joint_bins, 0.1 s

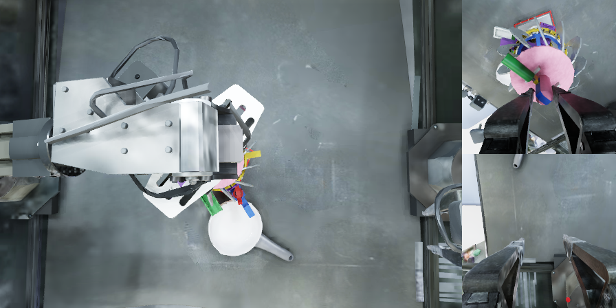R joints 25 -51 42 0 72 30, -87 -292 242, -18 39 -90, 98 -2 -21, 42. L joints 3 19 -35 0 106 -139, 13 27 290, 0 0 -100, 77 -64 0, 17. Camera -4 6 721, 6 0 -100, 0 -100 0

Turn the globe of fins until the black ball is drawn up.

128 128 128 128 128 128 180 128 129 127 128 129 133 0
